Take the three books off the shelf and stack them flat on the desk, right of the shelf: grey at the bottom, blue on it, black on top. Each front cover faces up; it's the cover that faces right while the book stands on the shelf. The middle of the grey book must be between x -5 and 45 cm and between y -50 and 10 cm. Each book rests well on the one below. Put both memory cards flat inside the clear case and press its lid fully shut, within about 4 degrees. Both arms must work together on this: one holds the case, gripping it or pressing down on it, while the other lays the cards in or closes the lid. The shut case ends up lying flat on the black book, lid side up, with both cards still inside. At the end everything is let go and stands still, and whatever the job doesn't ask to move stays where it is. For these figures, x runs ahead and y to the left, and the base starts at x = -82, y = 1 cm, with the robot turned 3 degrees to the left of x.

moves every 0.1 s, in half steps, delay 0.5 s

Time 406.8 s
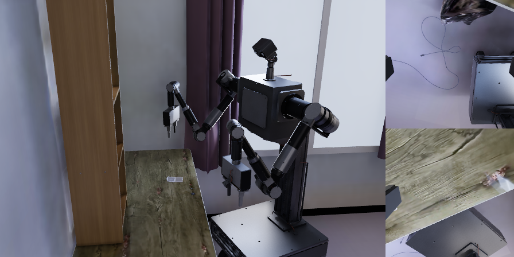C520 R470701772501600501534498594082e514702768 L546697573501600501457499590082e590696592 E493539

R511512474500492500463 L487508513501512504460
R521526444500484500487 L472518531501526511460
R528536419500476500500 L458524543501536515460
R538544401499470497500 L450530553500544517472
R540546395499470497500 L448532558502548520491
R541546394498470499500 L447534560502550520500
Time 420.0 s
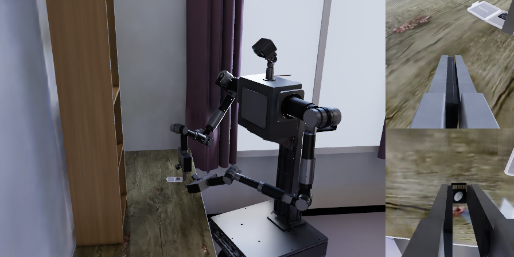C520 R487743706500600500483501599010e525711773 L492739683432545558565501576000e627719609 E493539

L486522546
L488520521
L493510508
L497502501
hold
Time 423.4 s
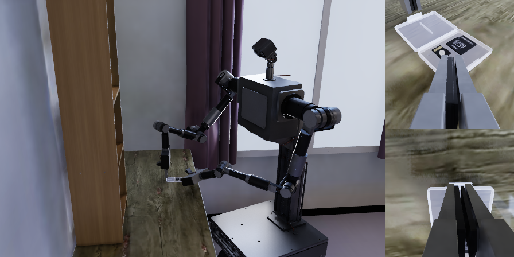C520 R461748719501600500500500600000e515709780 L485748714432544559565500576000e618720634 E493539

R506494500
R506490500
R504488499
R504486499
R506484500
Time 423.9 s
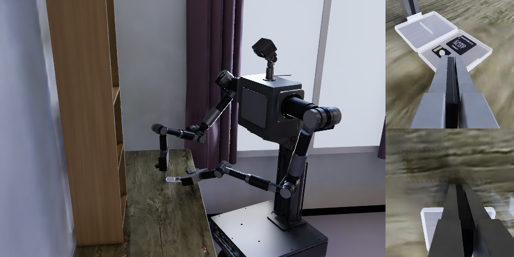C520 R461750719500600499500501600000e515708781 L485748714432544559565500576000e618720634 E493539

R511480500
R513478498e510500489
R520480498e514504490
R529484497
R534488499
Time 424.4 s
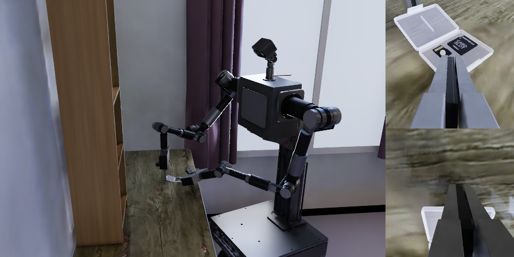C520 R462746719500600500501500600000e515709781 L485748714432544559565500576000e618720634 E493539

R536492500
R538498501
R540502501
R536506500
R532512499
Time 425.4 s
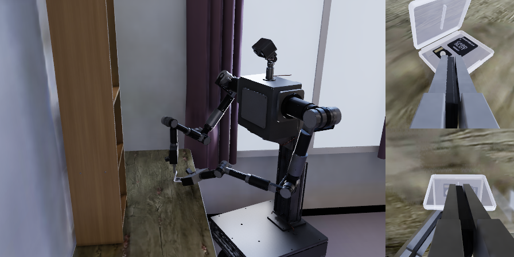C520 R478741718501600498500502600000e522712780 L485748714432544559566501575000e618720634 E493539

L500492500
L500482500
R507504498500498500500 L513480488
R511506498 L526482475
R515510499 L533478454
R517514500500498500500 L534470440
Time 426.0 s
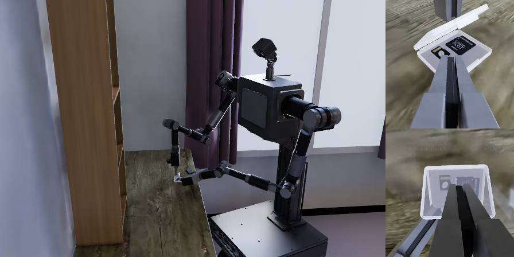C520 R478743719501600499500501600000e524713780 L485748714432545559566500575000e619720632 E493539

R517518500 L524458424
R515520501 L514446410497502501500
R510520501 L499438406490502509540
R508518501 L488432407484504516540e494488439
R504512499 L477428414475506523540e483482439
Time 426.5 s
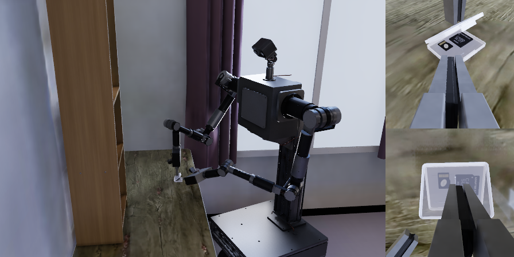C520 R481745719501600500499500600000e526714781 L493742704433545559566500575000e623721624 E493539

R502508501 L462424413468506531540
R502504501 L457422415460510535526
L455420417458510536507
R498488499 L455418417460510537500
R496476499 L455420417460510537500
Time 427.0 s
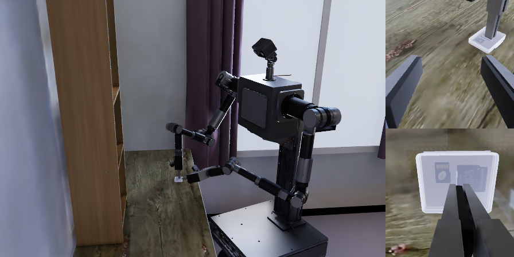C520 R483749719501600499499501600000e529715783 L490725680429544555567519571065e622717605 E493539

R496476501500500500540 L453420416457510538500e474450428
R492476499500500500540 L455420417457510538500e477448431
R492480499500500500540 L455420417460510537500
R490482499499500502532 L455420417460510537500
R492484499500500500516 L455420415456508536500
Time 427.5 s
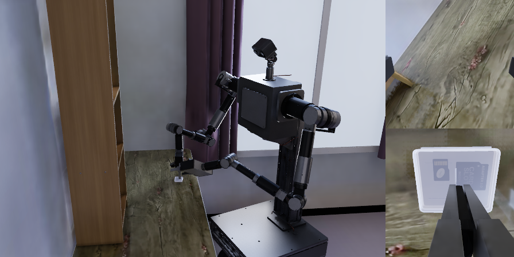C520 R483747719501600500498500600011e528715782 L479705658420538546559565548081e614706585 E493539

R492486499 L457422417454508535500
R494492500 L457422422452506534500
L457422422448504533500e484432454
L460420427445504532500e483438464
L461420429443502531500
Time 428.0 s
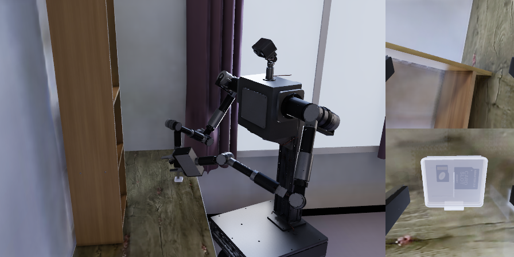C520 R481742719500600500499500600072e526713781 L467684637413526542533594512081e609690567 E493539

L462420432441500530500
L462422434438498532500
L463422434436496531500e484458486
L463424434437496529500
L463424436439498530500
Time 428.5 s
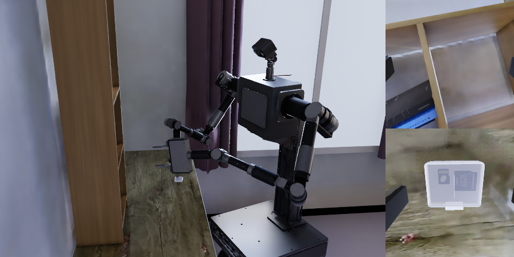C520 R480742719500600500499500600072e525713780 L456664618408518534504592462081e604673555 E493539

L463420434439498530500
L468432445447496526500
L474442453454496522500e487482500
L482462466469498515500
L488476479482500509500
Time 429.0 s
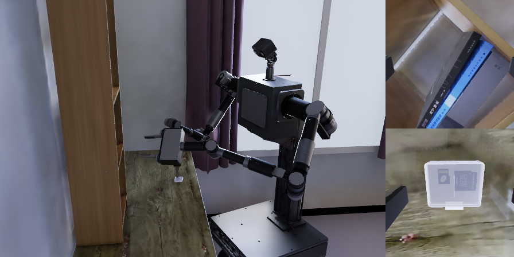C520 R480742719500600500499500600072e525713780 L447646602403509524485558420081e601661551 E493539

L496486492492500504500
L498496499
hold
hold
hold
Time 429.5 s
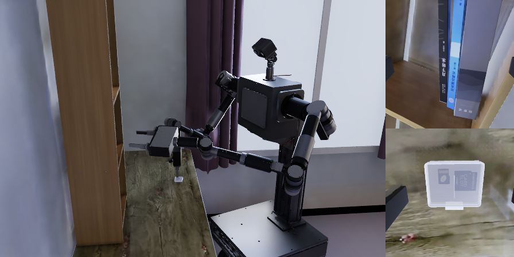C520 R480742719500600500499500600072e525713780 L441634591402500521480523405081e598655549 E493539

hold
R503510497 L489502502
R506522496 L476508502498498499500
R505528498 L457516502498494499500
R505528498 L441520505500492500500
R504524499 L438520508500494500500
R502520501 L440518507499494502500
R502518501 L451512506e458520547
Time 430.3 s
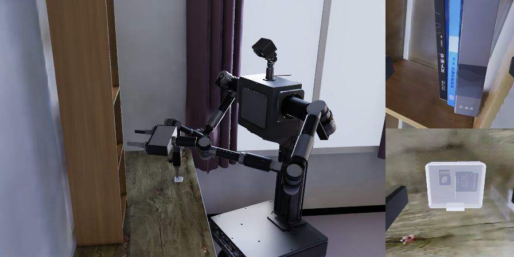C520 R480743719500600499499501600072e525713781 L439634591402500520481522404081e595655552 E493539

R502516501 L459506509
R500510500500500500475 L462500506
R500502500500500500475 L466498507
R500500500500500500491 L470498507
R500500500500502500495 L473498505
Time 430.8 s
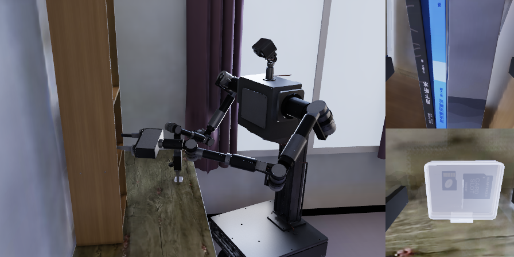C520 R481749718501600499499501600072e527714782 L424639592401500514486520403081e584658561 E493539

R500500500500502500495 L486498504500500500468
R500500500500500500495 L497498501500500500468
R500500500500500500505 L500500500498500499484
L501500498498500499484
L500498500498500499484
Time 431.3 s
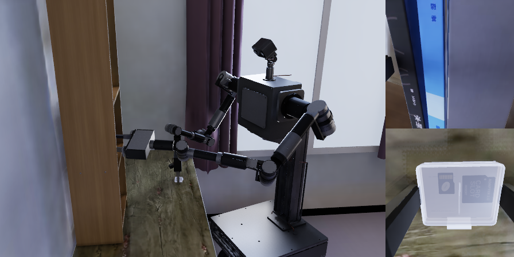C520 R481750718501600499499501600052e528715782 L416640593401500514487521403081e578658567 E493539

hold
Le499506504
Le498508506
hold
hold
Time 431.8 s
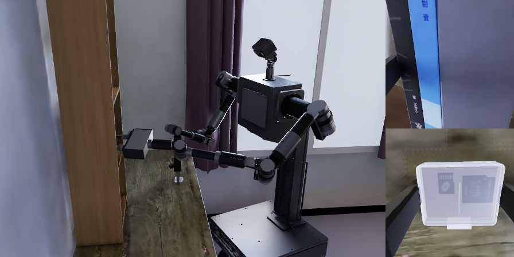C520 R481750718501600499499501600052e528715782 L415640594401500514486523404067e576657569 E493539

hold
hold
hold
hold
hold
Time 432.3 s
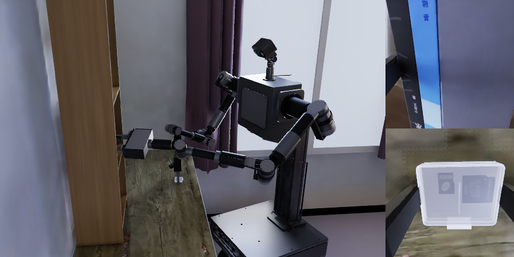C520 R481750718501600499499501600052e528715782 L415640594401500514486522404067e576658569 E493539

R500486500 L508500501
R500472500 L518500502
R497454503 L525500502
R494442506 L527500503
R482440521499496502500 L525500502
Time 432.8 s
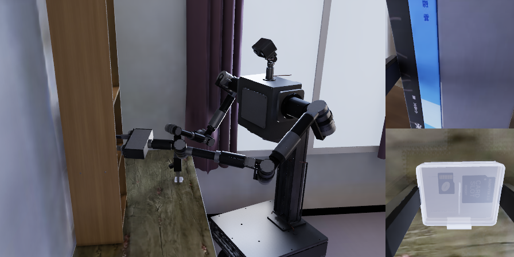C520 R482750718501600499499501600052e527714782 L415640594401501514486522403067e577658568 E493539

R471442535 L524500504
R458448553499494502500 L514500503502500501516e509516499
R447450567500492500500 L504500501502500501516e502512505
R447454568500494500500 L500502500506500500506
R448456565499494502500e463484527
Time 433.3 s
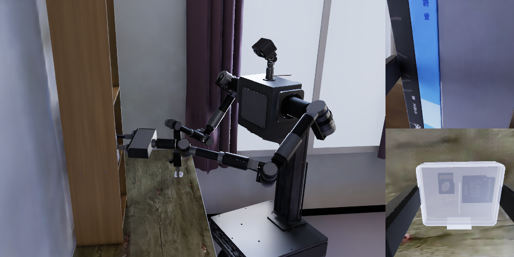C520 R480738722501600500497500600052e522712783 L421640594401501514487521403067e580661566 E493539

R462470548e475488517
R478482528500498500500
R491490514
R496496505
hold
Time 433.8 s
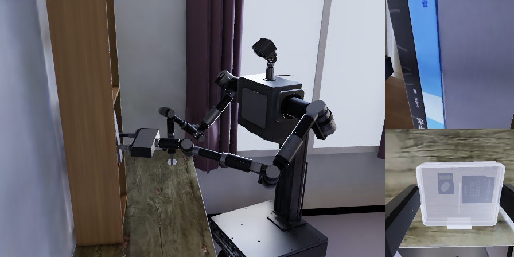C520 R469727736501600500491500600052e513709787 L422639594401500513487519403082e581663566 E493539

hold
hold
L494494500
L485490499
L481486500
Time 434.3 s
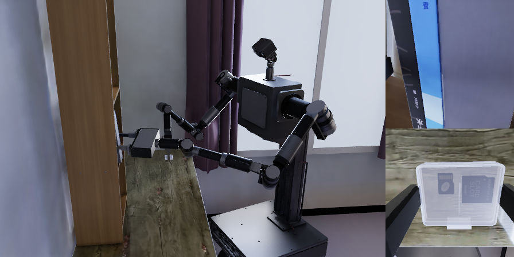C520 R466725740501600500490500600052e510708790 L422639594401500513487520403082e581662566 E493539

L478482501503500499500
L478484501
L478482501
L480484502
L483486500
L491490501502500501460
L497496501502500501460e497506508
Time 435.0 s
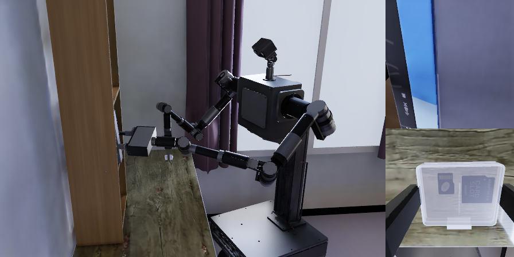C520 R466725740501600500490500600052e510708790 L417636594401500513487522403082e577658568 E493539

L500498500500500500460
L500498500500500500460
L500498500500500500460
hold
hold
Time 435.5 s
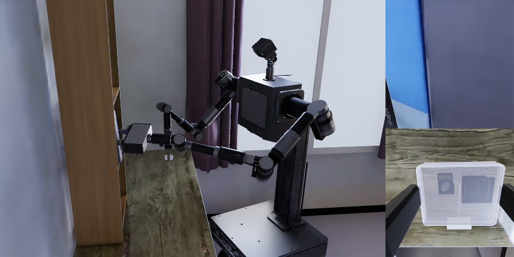C520 R466725740501600500490500599052e510708790 L414634593401500513487522403067e575655569 E493539

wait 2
L501492503
L502484507
L502478507
L504474508
L504474508
L502472507
L501478503
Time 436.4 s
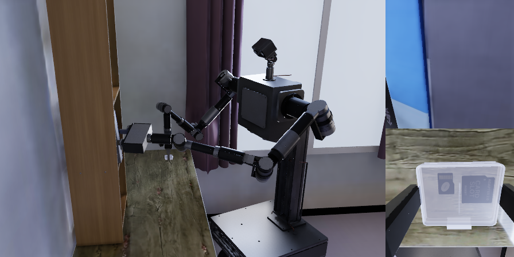C520 R466725740501600500490500599052e510708790 L414634594401501513488522403067e575655569 E493539

L502488501e498506506
L502492501e498508506
L500492500
L500492500
L500492500
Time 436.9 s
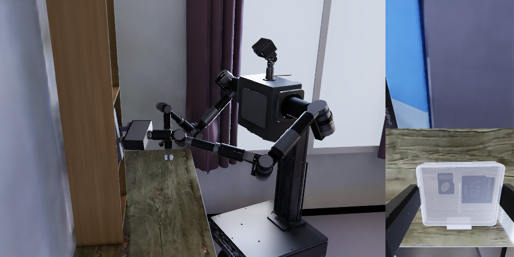C520 R466725740501600500490500599052e510708790 L415631595401503512488523403067e574653569 E493539

L500494500
L500494500
hold
hold
hold
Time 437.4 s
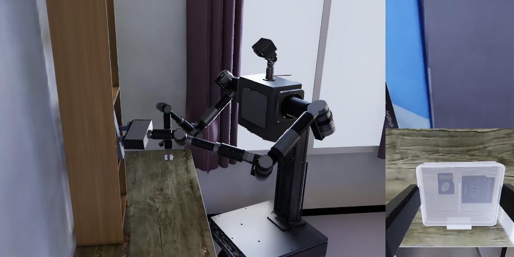C520 R466725740501600500490500599052e510708790 L415631595401503512489523403067e574653569 E493539

hold
L516500503
L529500508
L558500516
L583502522
L595500526
L597502525
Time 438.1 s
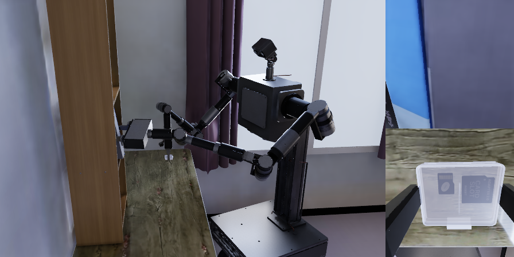C520 R466725740501600500490500600052e510708790 L416630596401503512488523403067e576655568 E493539

L597502525
L597502525
L586516532506498500490
L574528538512496502490
L547560552527490503490
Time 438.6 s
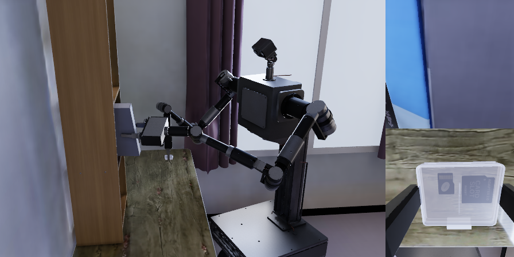C520 R466725740501600500490500600052e510708790 L439629603401503513488523403067e588667563 E493539

L528584565537486502490
L519598574544486503490e517636658
L513602577544486503490e528620673
L513602577544484503490
L513602579544484501490
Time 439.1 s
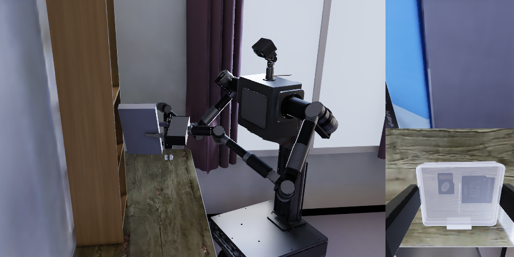C520 R466725740501600500490500599052e510708789 L457634610400499508492531405067e598684571 E493539

L517600578544486501490e559556682
L520598577544488503490e564534656
L529594576537490502490
L537592576536494500490
L548588574534496499490e575510571
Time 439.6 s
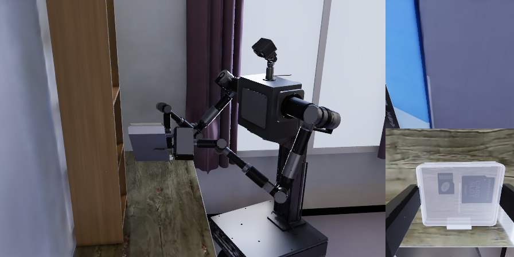C520 R466725740501600500490500599052e510708789 L461659629401496491504565424067e607712614 E493539

L556584570532498500490e574512526
L565576574525504502490
L572574572525506500490
L576574569525506500490e572516464
L578572568525506502490e561518434
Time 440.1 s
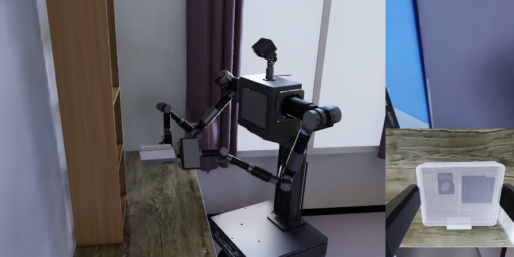C520 R466725740501600500490500599052e510708789 L470682646402499479509588454067e625720650 E493539

L579570572518508502490
L579570572523508502490
L577570569523508502490
L578570568521508501490
L569570558519506500490
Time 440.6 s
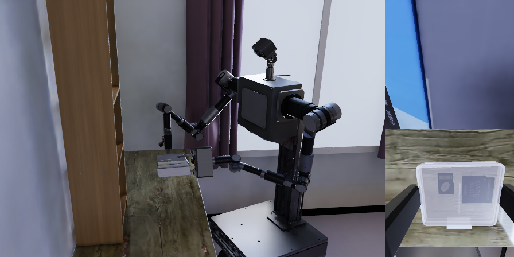C520 R466725740501600500490500599052e510708789 L490702665402500483504597478067e646722650 E493539

L561568549515504501490
L548564532508504501490
L538564520e525496494
L526550511e525496509
L520538505
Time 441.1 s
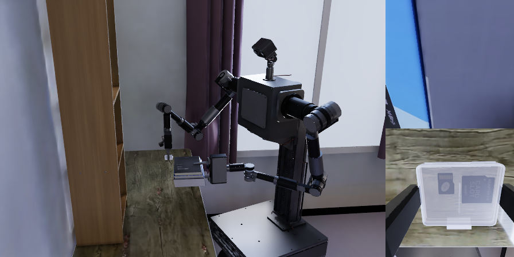C520 R466725740501600500490500599052e510708789 L507719680401502488502600496067e658723643 E493539

L511518504
L504502506
L501496504
L501498504
L501498503
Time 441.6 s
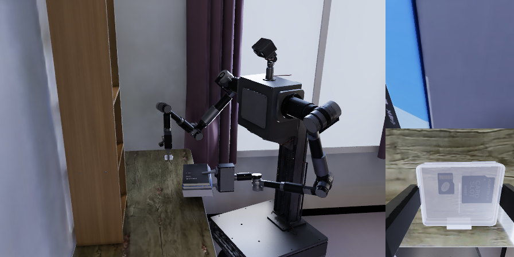C520 R466725740501600500490500599052e510708789 L516734684401502490502600500067e663723640 E493539

hold
hold
hold
hold
L502512501
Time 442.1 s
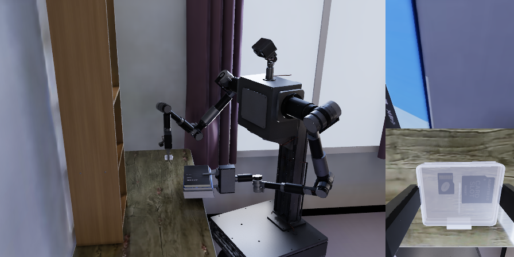C520 R466725740501600500490500599052e510708789 L517734684401502490502600500067e663723640 E493539

L500522500
L500528500
L500528500e504498514
L500526500e508496520
L499522497
L499518497
L500516500
L500516500
L499516497e502498511
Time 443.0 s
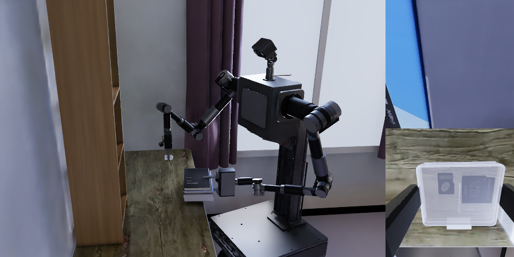C520 R466725740501600500490500599052e510708789 L517740684400502490502600500067e662723640 E493539

L499510497500500500515e507496515
L501506498501498498516
L501504498501498498509
L501504498
L501504498
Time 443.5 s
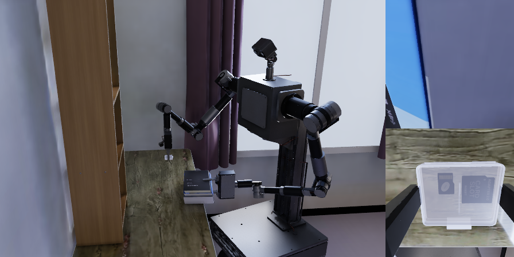C520 R466725740501600500490500599052e510708789 L517743684400500490500600500070e662723641 E493539

L501504498
hold
hold
L500504500
L500506500
